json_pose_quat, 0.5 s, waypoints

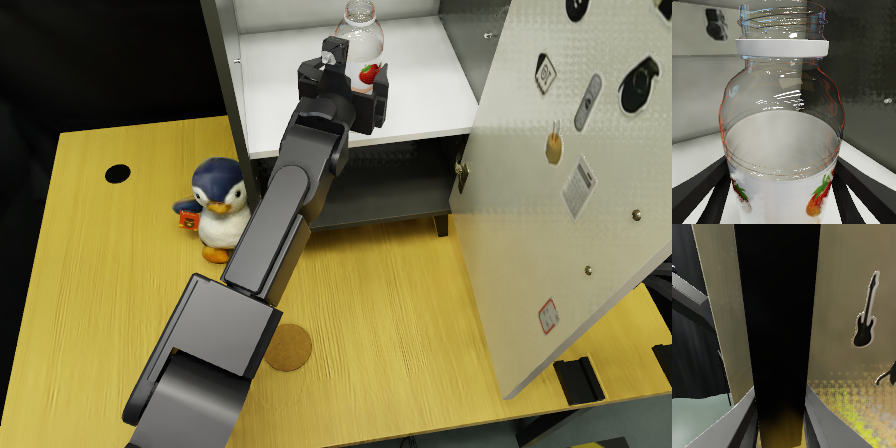R 303 -289 490, 28 96 0, 96 -28 0, 29. L 673 -90 435, 88 -48 0, -48 -88 0, 73. Camera 105 27 906, 55 -8 -83, -15 -99 0
{"right": {"position": [0.303, -0.289, 0.490], "rotation": [0.423, -0.566, -0.423, -0.567], "gripper": 0.029}, "left": {"position": [0.673, -0.090, 0.435], "rotation": [0.177, 0.685, -0.173, 0.686], "gripper": 0.073}}

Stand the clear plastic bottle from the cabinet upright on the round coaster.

{"right": {"gripper": 0.025}, "left": {"position": [0.673, -0.091, 0.436], "gripper": 0.061}}
